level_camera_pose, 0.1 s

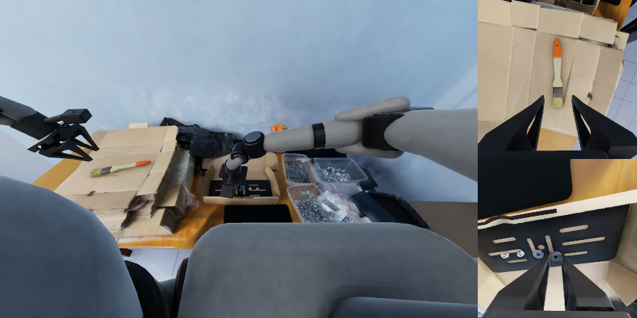R -20 484 318, 1 100 -1, -98 1 19, 19. L -463 283 303, 35 93 11, 30 0 -96, 47. Base. Camera 515, 0 72 70, 100 0 0
R495621330501600499402501519019 L384571326535593511530500404047 B500500500

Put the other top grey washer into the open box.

R495623330501600500402501518012 L384571326535593511529500404048
